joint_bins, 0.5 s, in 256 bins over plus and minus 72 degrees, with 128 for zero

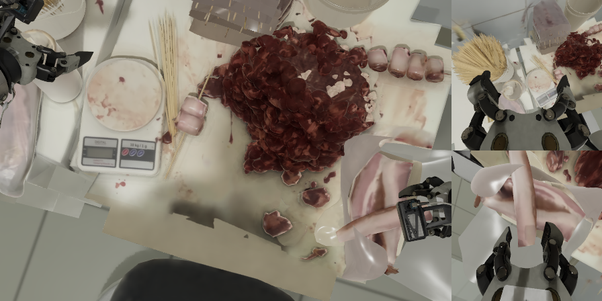R joints 21 -49 -67 -70 -80 -40 -48, 381 -313 66, -24 44 -87, 88 48 0, 65. L joints 80 -52 -111 -126 38 -5 -77, 452 345 326, 77 -20 -60, -27 -96 -3, 121. Camera 204 -4 1222, 16 5 -99, 29 -96 0

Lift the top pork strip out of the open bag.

128 128 128 128 128 128 128 54 128 128 128 128 128 128 128 255
